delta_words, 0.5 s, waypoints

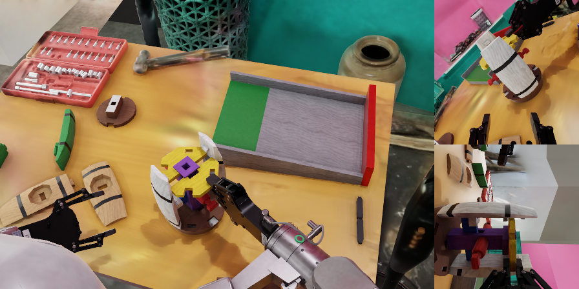R -52 592 390, -66 3 75, -2 -100 2, 8. L -242 628 362, 85 24 47, 27 56 -78, 59. Camera 725, -6 78 62, 100 8 0

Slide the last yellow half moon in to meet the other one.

R left 6 away 7 tipaway 0 close 8 L right 0 open 1
